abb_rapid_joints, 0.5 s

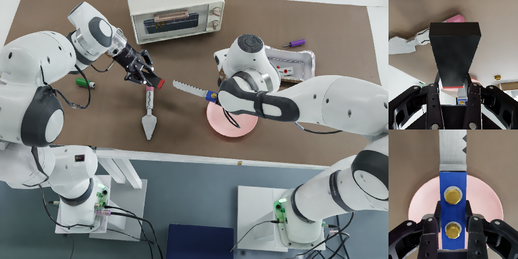R joints 34 -15 8 -145 9 139 -35, 327 -77 95, 2 15 -99, 95 -32 -3, 31. L joints 8 -12 -25 -142 -51 115 -51, 384 179 105, -20 -62 -76, 94 -33 3, 39. Camera -223 -1 1111, 38 1 -92, 7 -100 2
T_ROB_R: MoveAbsJ [34.2,-14.6,8.5,-145.4,9.3,138.5,-34.7], vmax, fine, tool0;
T_ROB_R: g_MoveTo 30.7;
T_ROB_L: MoveAbsJ [8.1,-11.7,-24.6,-141.9,-51.4,115.5,-51.5], vmax, fine, tool0;
T_ROB_L: g_MoveTo 39.3;

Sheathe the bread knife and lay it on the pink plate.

T_ROB_R: MoveAbsJ [34.0,-15.6,9.6,-147.0,9.1,141.5,-31.2], vmax, fine, tool0;
T_ROB_R: g_MoveTo 0.2;
T_ROB_L: MoveAbsJ [7.5,-5.3,-26.3,-136.3,-49.6,117.3,-55.3], vmax, fine, tool0;
T_ROB_L: g_MoveTo 0.0;
